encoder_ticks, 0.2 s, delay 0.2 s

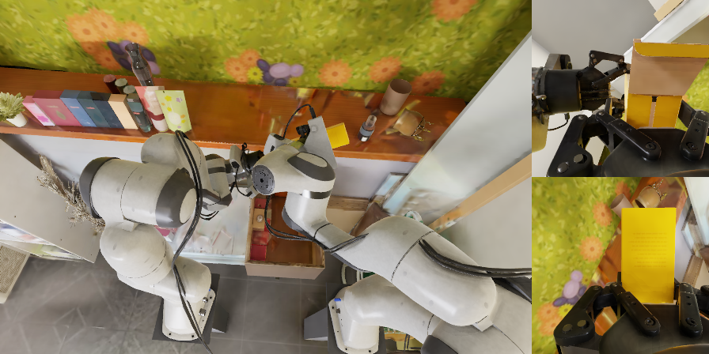R joints 24 -32 24 -142 -54 116 -35, 415 -107 580, 73 -47 -49, -67 -40 -62, 61. L joints -11 1 -1 -152 -119 72 105, 399 -34 544, 10 -88 46, 71 -26 -66, 88. Camera -148 35 1288, 51 2 -86, 7 -100 2
2317,1687,2317,437,1433,3368,1654,61,1927,2065,2033,318,696,2871,3242,88

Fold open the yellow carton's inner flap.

2305,1624,2342,420,1286,3328,1520,20,1874,2197,1958,374,516,2674,3391,87
